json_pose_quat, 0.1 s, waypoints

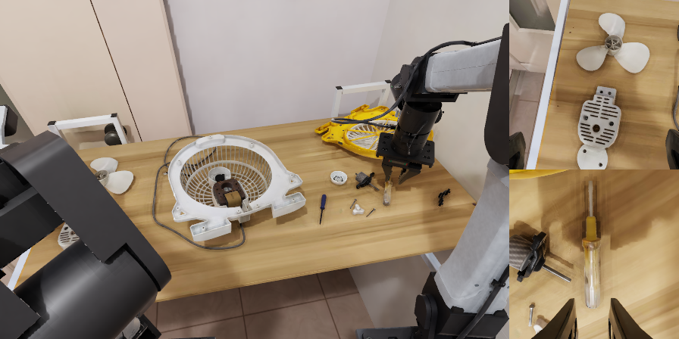R 322 -264 62, 6 -3 -100, -40 -92 1, 24. L 227 411 198, 63 17 -75, 27 -96 1, 97. Camera -140 38 538, 73 0 -68, -4 -100 -4
{"right": {"position": [0.322, -0.264, 0.062], "rotation": [0.010, 0.978, -0.203, 0.035], "gripper": 0.024}, "left": {"position": [0.227, 0.411, 0.198], "rotation": [0.044, -0.928, -0.127, -0.348], "gripper": 0.097}}

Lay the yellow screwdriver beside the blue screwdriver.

{"right": {"position": [0.327, -0.268, 0.067], "rotation": [0.006, 0.979, -0.201, 0.037]}, "left": {"position": [0.227, 0.412, 0.198], "rotation": [0.045, -0.927, -0.124, -0.351], "gripper": 0.098}}
